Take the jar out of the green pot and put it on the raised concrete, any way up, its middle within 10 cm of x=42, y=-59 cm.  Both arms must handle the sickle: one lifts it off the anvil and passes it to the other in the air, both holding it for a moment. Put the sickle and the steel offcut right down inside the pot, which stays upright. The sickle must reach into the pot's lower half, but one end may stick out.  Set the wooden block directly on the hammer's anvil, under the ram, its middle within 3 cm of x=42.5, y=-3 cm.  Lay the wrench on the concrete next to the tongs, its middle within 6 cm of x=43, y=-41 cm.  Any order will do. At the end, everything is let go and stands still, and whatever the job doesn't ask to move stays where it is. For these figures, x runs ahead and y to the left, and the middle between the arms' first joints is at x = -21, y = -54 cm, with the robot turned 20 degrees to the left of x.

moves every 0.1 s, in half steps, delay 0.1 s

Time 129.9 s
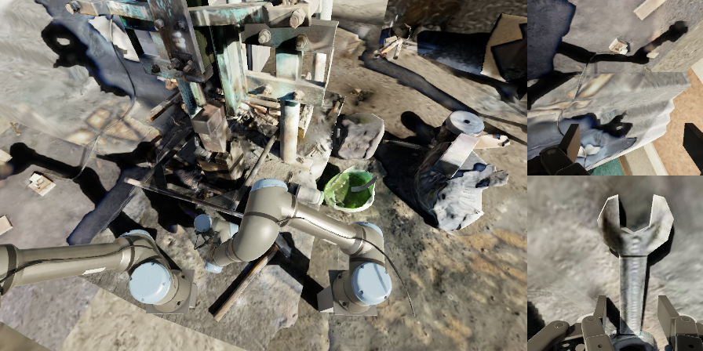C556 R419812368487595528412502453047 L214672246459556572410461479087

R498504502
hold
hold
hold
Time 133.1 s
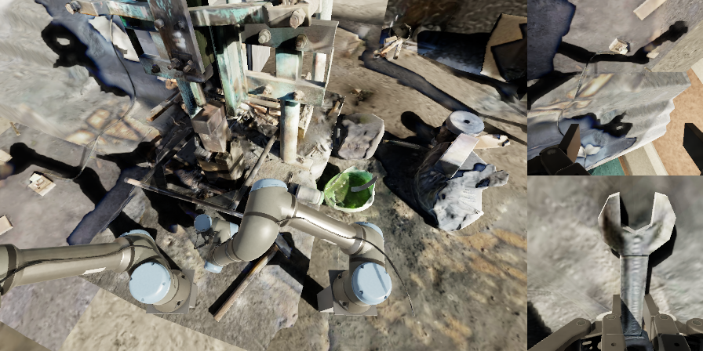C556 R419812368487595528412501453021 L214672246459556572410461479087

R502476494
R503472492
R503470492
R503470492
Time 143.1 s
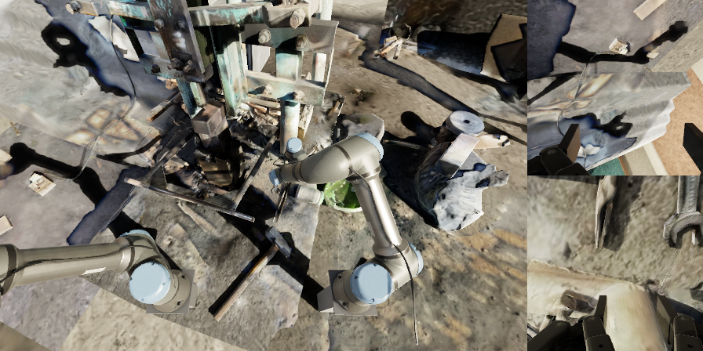C556 R535788466502593536401496516046 L214672246459556572410461479087

hold
hold
hold
hold
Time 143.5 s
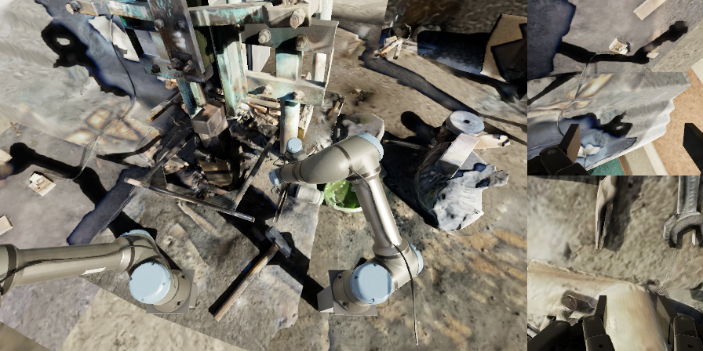C556 R535788466502593536401496516046 L214672246459556572410461479087

hold
hold
hold
hold
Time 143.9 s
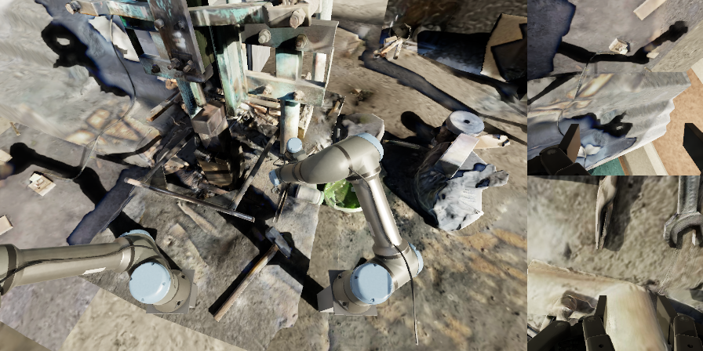C556 R535788466502593536401496516046 L214672246459556572410461479087

hold
hold
hold
hold
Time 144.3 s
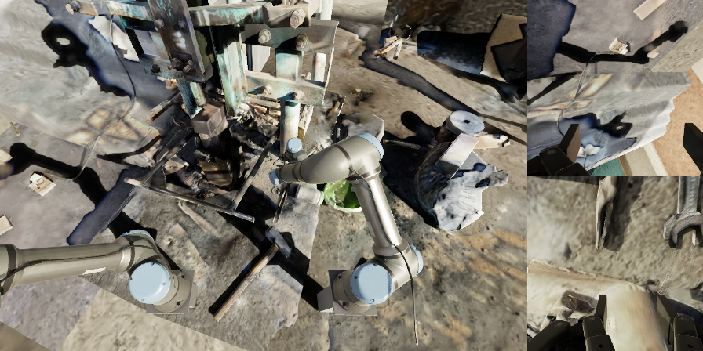C556 R535788466502593536401496516046 L214672246459556572410461479087

done
